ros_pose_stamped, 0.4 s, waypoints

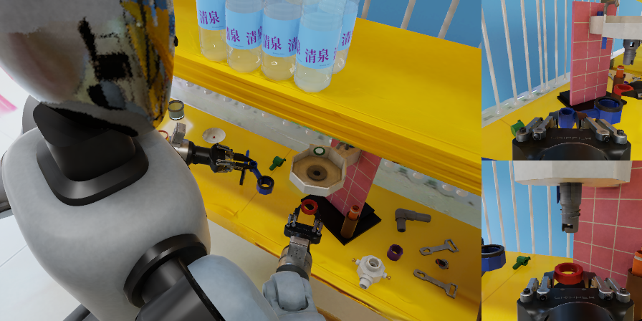R 461 22 105, 80 56 -22, 57 -82 0, 44. L 421 232 135, 80 -52 -30, -55 -83 -2, 25. Camera -61 -361 924, 42 56 -71, 80 -60 0
right_pose: {position: {x: 0.4611, y: 0.0222, z: 0.1053}, orientation: {x: -0.745, y: -0.234, z: -0.596, w: 0.186}}
right_gripper: {position: 0.0439}
left_pose: {position: {x: 0.4210, y: 0.2319, z: 0.1346}, orientation: {x: 0.769, y: -0.238, z: 0.570, w: 0.163}}
left_gripper: {position: 0.0254}

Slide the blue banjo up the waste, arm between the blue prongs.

right_pose: {position: {x: 0.4611, y: 0.0221, z: 0.1052}, orientation: {x: -0.745, y: -0.234, z: -0.596, w: 0.186}}
right_gripper: {position: 0.0328}
left_pose: {position: {x: 0.4914, y: 0.2206, z: 0.1672}, orientation: {x: 0.743, y: -0.347, z: 0.531, w: 0.213}}
left_gripper: {position: 0.0147}
